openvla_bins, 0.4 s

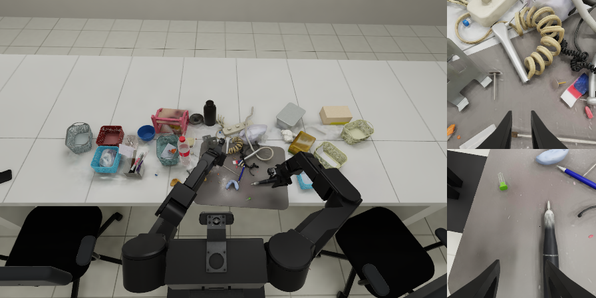R 249 170 1266, -52 56 64, -19 -81 56, 45. L -13 34 1377, 32 -9 94, 87 42 -26, 19. Camera 1212, 3 -57 -82

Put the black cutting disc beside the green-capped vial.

128 128 128 128 128 128 117 120 119 139 129 123 120 51
